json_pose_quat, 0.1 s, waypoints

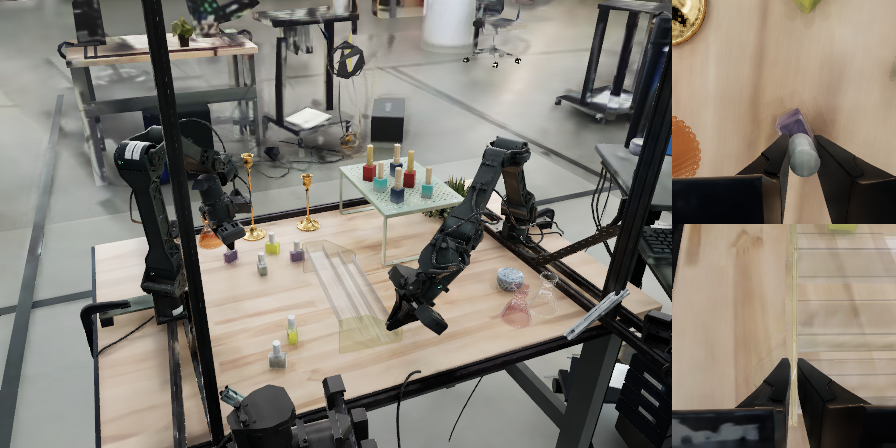R -250 41 53, 6 69 -72, 100 -9 0, 4. L 190 284 51, 2 -20 -98, -99 -14 1, 15. Camera -1062 483 789, 82 -32 -48, -37 -93 0
{"right": {"position": [-0.250, 0.041, 0.053], "rotation": [0.254, -0.683, -0.626, -0.277], "gripper": 0.004}, "left": {"position": [0.190, 0.284, 0.051], "rotation": [0.071, 0.752, -0.651, 0.074], "gripper": 0.015}}

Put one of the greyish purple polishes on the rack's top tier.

{"right": {"position": [-0.250, 0.040, 0.053], "rotation": [0.255, -0.682, -0.626, -0.279], "gripper": 0.000}, "left": {"position": [0.187, 0.282, 0.078], "rotation": [0.072, 0.751, -0.652, 0.073], "gripper": 0.000}}
